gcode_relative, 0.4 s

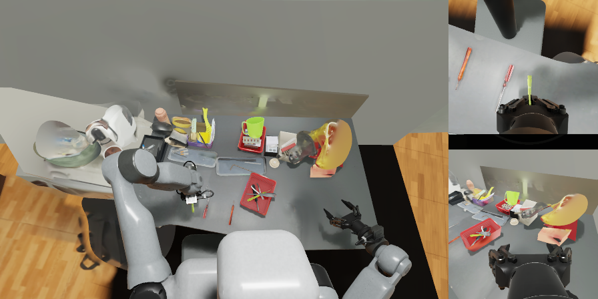R 299 -448 196, 74 32 -59, 39 -92 0, 89. L 370 163 44, -6 5 -100, -11 99 5, 7. Camera 50 31 1386, 40 -2 -92, -3 -100 1

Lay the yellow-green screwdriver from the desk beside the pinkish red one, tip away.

T2 G91 G1 X-29.0 Y-83.0 Z-6.2 A-1.9 B-4.0 C-16.5 S0.0
